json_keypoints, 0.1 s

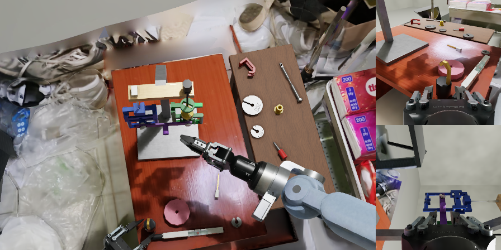R 418 -27 238, 57 82 0, 0 0 100, 26. L 256 93 25, 50 -71 -49, -82 -57 0, 44. Camera 108 6 1352, 30 -4 -95, -13 -99 0
{"right": {"points": [349.6, -126.2, 237.9, 417.7, -27.3, 215.5, 417.7, -27.5, 261.3]}, "left": {"points": [196.8, 178.3, 84.1, 230.2, 74.5, 24.9, 282.4, 110.9, 24.6]}}

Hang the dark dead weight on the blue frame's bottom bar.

{"right": {"points": [349.5, -126.1, 237.8, 417.6, -27.2, 214.9, 417.6, -27.4, 261.9]}, "left": {"points": [201.5, 173.9, 79.9, 235.1, 70.0, 20.8, 287.5, 106.9, 20.4]}}
